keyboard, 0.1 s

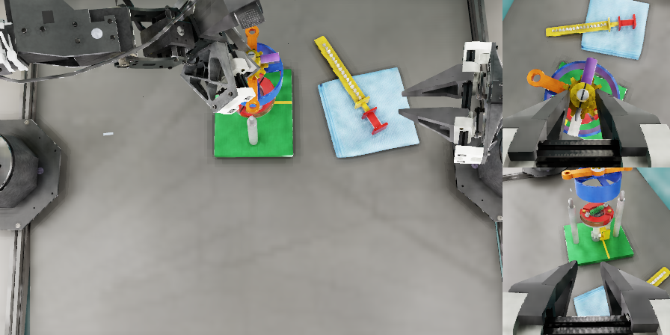R 203 577 205, -92 36 16, 18 1 98, 19. L -16 563 264, 60 76 24, 39 -2 -92, 23. Camera 805, -3 98 20, 100 3 0

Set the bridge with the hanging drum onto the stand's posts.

L> f4 x23
